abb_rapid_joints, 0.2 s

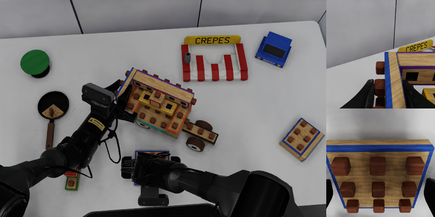R joints 58 118 -71 -21 43 -103, 250 3 28, 25 -2 -97, 7 100 0, 99. L joints -30 108 -47 -2 -43 2, 433 64 156, 85 -46 -25, -48 -88 0, 27. Camera 24 -13 940, 40 -2 -92, -6 -100 0
T_ROB_R: MoveAbsJ [58.0,117.8,-71.1,-21.4,42.8,-103.2], vmax, fine, tool0;
T_ROB_R: g_MoveTo 98.5;
T_ROB_L: MoveAbsJ [-30.0,107.5,-47.0,-1.8,-42.7,2.4], vmax, fine, tool0;
T_ROB_L: g_MoveTo 26.6;

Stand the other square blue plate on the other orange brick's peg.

T_ROB_R: MoveAbsJ [57.7,118.7,-70.9,-21.9,41.6,-102.5], vmax, fine, tool0;
T_ROB_R: g_MoveTo 99.2;
T_ROB_L: g_MoveTo 0.1;
